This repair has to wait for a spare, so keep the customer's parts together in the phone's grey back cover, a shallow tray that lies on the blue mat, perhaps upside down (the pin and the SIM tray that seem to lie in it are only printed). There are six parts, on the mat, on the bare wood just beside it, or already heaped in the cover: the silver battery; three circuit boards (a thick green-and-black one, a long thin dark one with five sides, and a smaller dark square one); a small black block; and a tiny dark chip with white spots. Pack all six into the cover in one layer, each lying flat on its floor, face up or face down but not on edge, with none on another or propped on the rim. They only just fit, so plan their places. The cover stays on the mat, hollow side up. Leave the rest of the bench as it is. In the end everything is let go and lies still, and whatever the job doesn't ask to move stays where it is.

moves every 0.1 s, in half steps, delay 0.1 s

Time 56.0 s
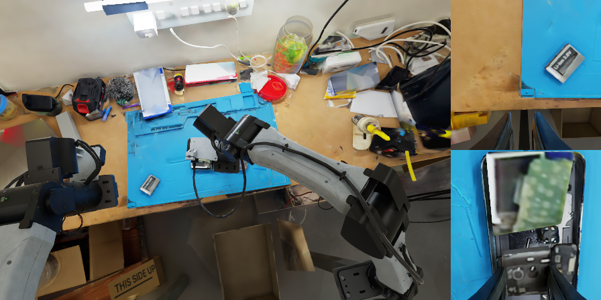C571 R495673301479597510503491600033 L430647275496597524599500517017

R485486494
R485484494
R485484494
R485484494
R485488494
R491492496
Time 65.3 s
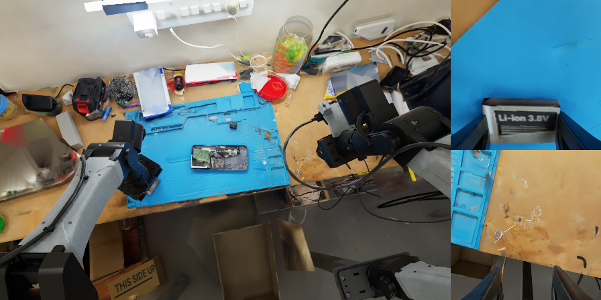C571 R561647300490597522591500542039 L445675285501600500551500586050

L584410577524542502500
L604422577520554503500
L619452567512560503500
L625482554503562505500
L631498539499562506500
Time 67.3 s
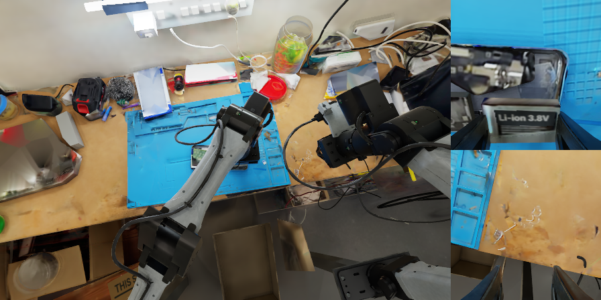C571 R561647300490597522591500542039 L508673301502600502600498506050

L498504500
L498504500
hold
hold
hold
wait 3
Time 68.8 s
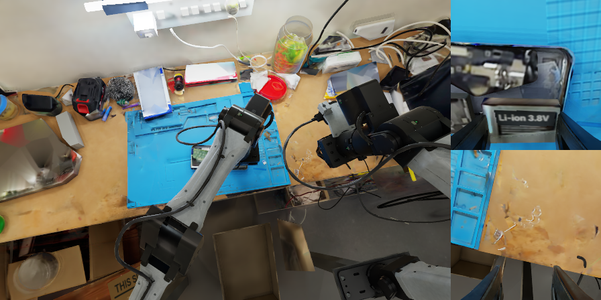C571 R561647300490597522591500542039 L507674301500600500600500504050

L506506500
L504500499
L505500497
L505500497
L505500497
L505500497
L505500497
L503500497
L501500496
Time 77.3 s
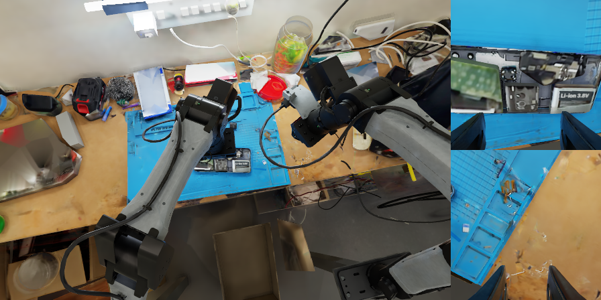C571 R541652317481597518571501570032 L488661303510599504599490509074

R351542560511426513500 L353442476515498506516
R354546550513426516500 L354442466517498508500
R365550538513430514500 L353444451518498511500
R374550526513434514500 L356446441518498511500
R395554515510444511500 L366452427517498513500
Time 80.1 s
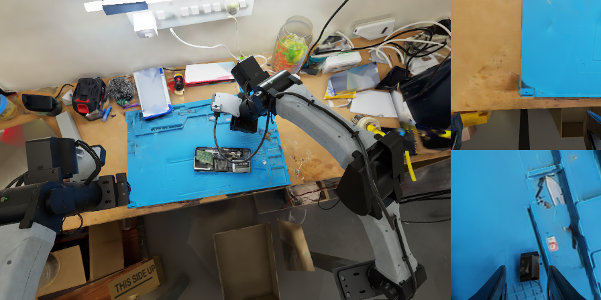C571 R505672329462592507514498599032 L430647275496597524599500517090

R505510503
R506516501
R506520501499502496500
R509526496496502493500
R512528495496502493500
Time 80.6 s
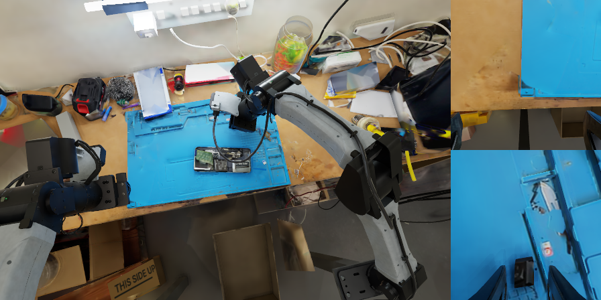C571 R504673330461592508514497599032 L430647275496597524599500517090

R509518496497502495500
R509508498
R509506498
R509506498
R509506498
R509506498
R509506498
R509506498
R509506498
R507506498
R505504497
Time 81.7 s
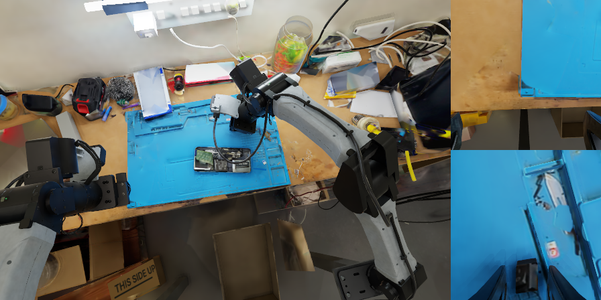C571 R504675330463593507514498599032 L430647275496597524599500517090

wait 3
R500496502
R500496500
R500496500
R500496500
R498494501
R498494501
R498494501
R500494502
R500494502
R498494501
R498494501
R500494502
R500494502
R500494502
R501494502502500499500
R500494502
R500494502
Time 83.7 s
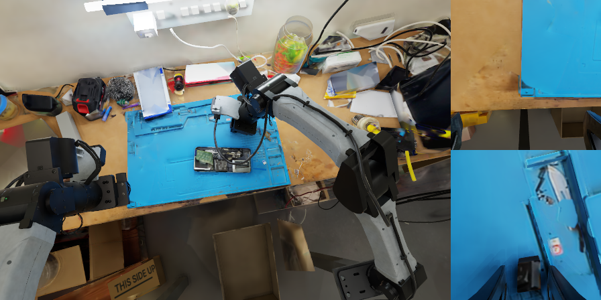C571 R505677329464593507515499599032 L430647275496597524599500517090

R501494502
R500492502
R500492502
R499492504
R497494503
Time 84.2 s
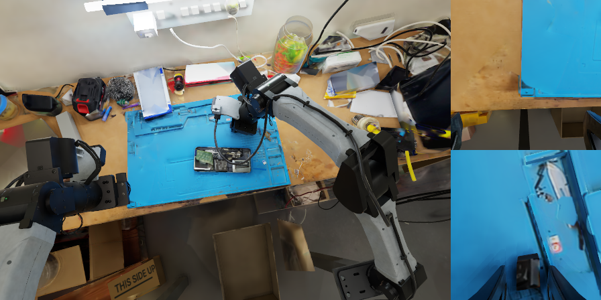C571 R506676330465593507515498599032 L430647275496597524599500517090

R498496501
hold
hold
R500500500500500500477
R500500500500500500477
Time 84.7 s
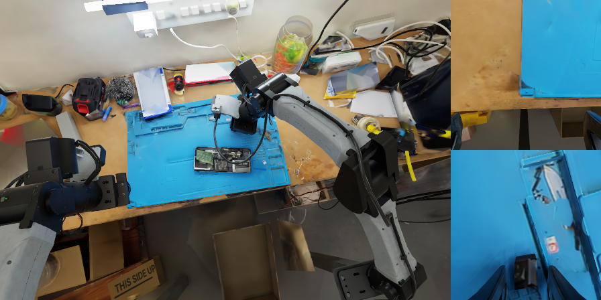C571 R505676330465593507515498599026 L430647275496597524599500517090

R500500500500500500489
R500500500500500500494
R500498500500500500494
R500500500500500500494
R499478498501506502504
R497456497503514503500
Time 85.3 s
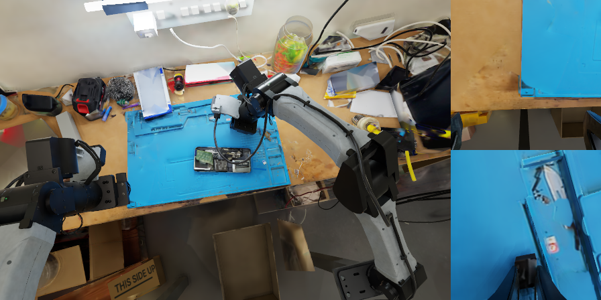C571 R505676330465593508515498599015 L430647275496597524599500517090

R498446483500540502500
R499450465494564499500
R500472449489580495500
R505492446487590495500
R517508449486598497500
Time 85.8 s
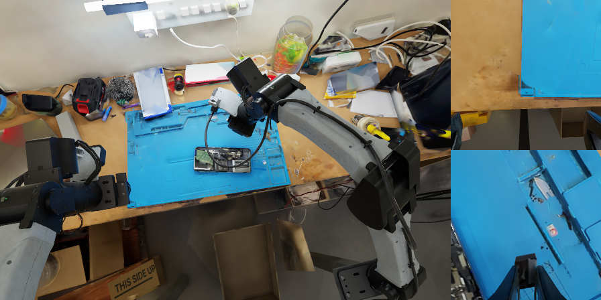C571 R504665325468593517542498591015 L430647275496597524599500517090

R524510452490602498500
R530510454494604500500
R530508456498604501500
R534512455501604504500
R538518456504604507500
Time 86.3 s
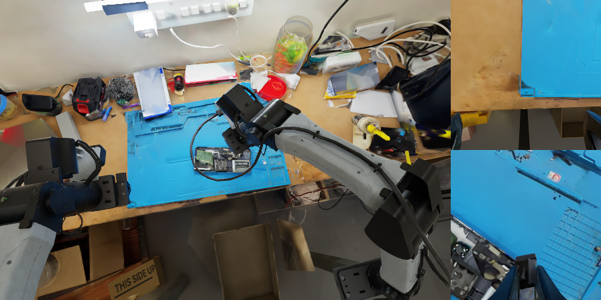C571 R507664314482594527585501552015 L430647275496597524599500517090

R542528457507600506500
R543534459509596506500
R535542474508570500500
R528546486505544495500
R519534499503524495500
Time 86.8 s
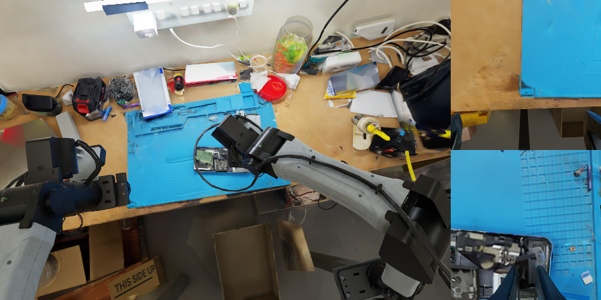C571 R512668306497593536600503501015 L430647275496597524599500517090

R517530498501514494500
R514532495500508494500
R514532495500506492500
R514532495500504492500
R514532495498502491500
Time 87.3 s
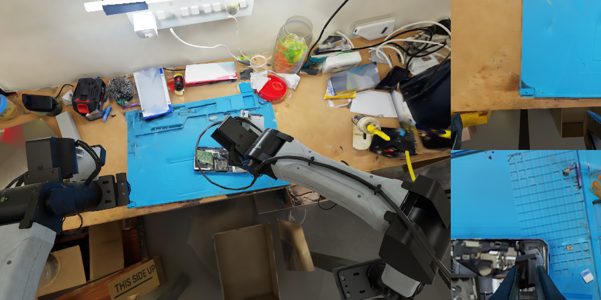C571 R513668306498593538600504496015 L430647275496597524599500517090

R510528492498502493500
R505524495498500493500
R503520495
R501514496
R500504498
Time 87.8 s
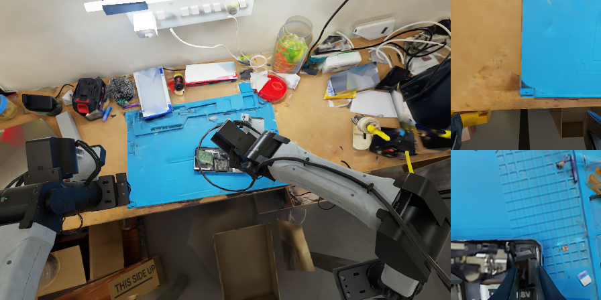C571 R514672306501593537600501495015 L430647275496597524599500517090

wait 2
R501504502500504502500
R501508502501508502500
R501510502500508500500
R502512500
R500508500
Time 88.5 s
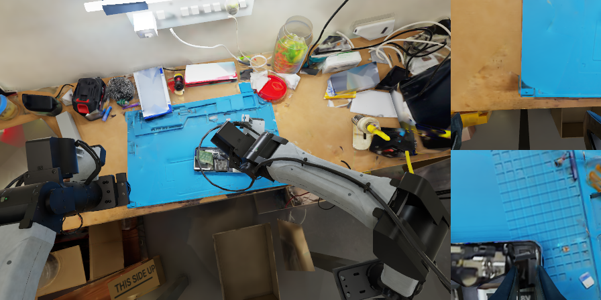C571 R514673306502593537600501492015 L430647275496597524599500517090

R500504502
hold
hold
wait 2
R500500502500500500514
R500498502500500500506
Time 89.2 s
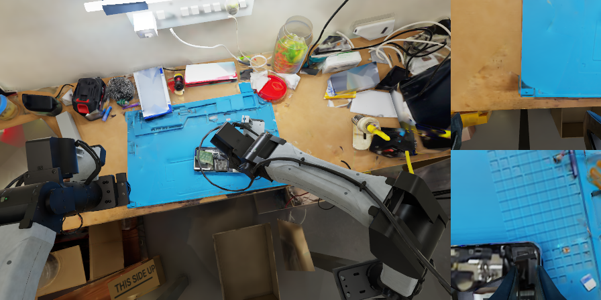C571 R515674306503593537600500492019 L430647275496597524599500517090

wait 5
R497488503501500502500
R495480503503500505500
R495470505505500505500
R492462506506500508500
R478448499506500510500
R465436493505500512500
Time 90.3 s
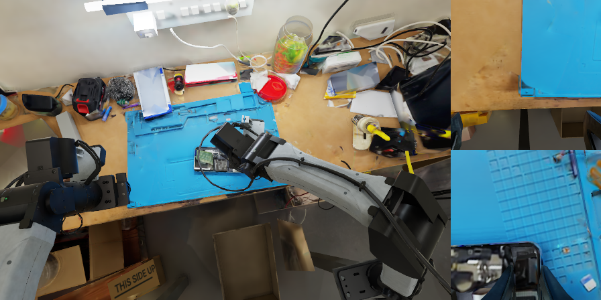C571 R514674306503593537600500491021 L430647275496597524599500517090

R434432475504500509500
R412440457500500506500
R410462449497500503500
R424488448494502500500
R450496459494504499540
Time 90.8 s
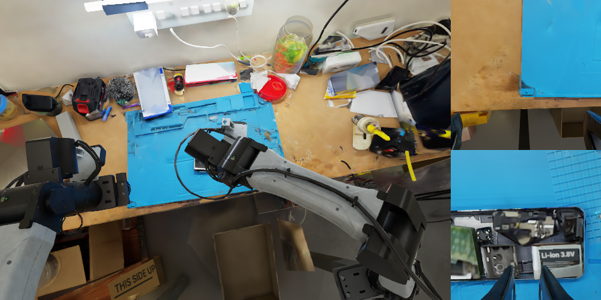C571 R501665298501593536600501494021 L430647275496597524599500517090

R460490469498506501540
R473486483499504504540
R483488492501504504529
R494492499500502502517
R496494499
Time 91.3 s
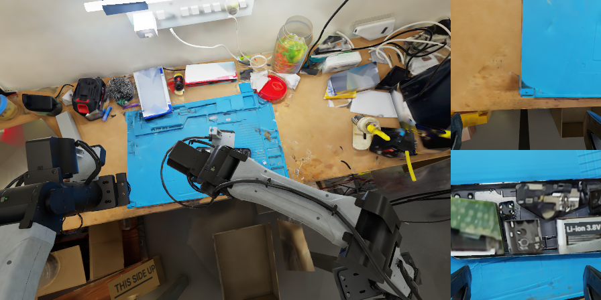C571 R496665293503594534600500492089 L430647275496597524599500517090

R496494499
R496492499
R496494499
R496496499
hold
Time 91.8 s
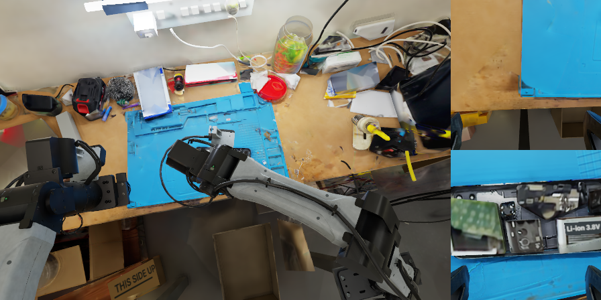C571 R495664294503594534600500492089 L430647275496597524599500517090

hold
hold
hold
hold
hold
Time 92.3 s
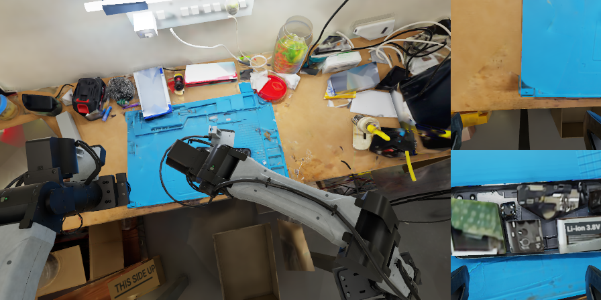C571 R495664294503594534600500492089 L430647275496597524599500517090

hold
hold
hold
hold
hold
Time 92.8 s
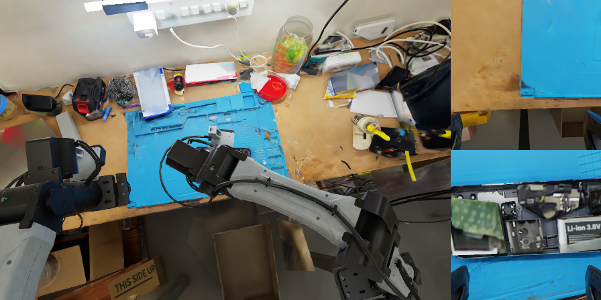C571 R495664294503594534600500492089 L430647275496597524599500517090

hold
hold
hold
hold
hold
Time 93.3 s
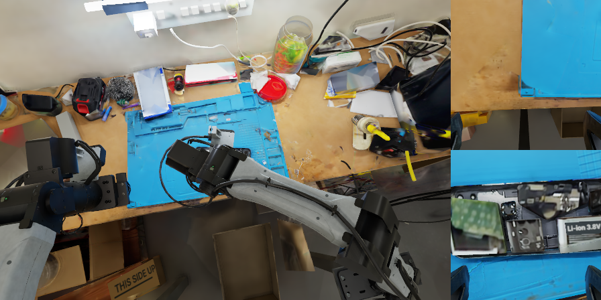C571 R495664294503594534600500492089 L430647275496597524599500517090

done
